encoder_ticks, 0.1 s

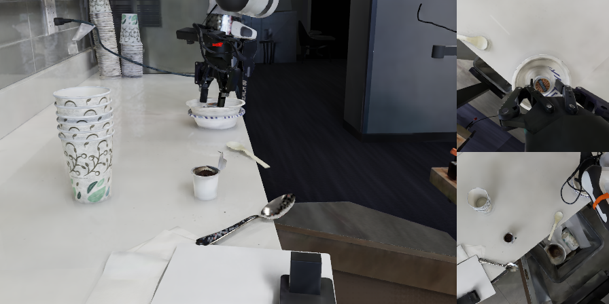R joints -19 46 -13 -72 23 120 95, 697 -324 61, 14 12 -98, 71 -70 2, 61. Camera 688 850 324, -3 -95 -32, -100 3 0
1836,2568,1898,1226,2312,3416,3133,61

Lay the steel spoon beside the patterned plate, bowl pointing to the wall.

1893,2464,1878,1124,2285,3406,3181,60
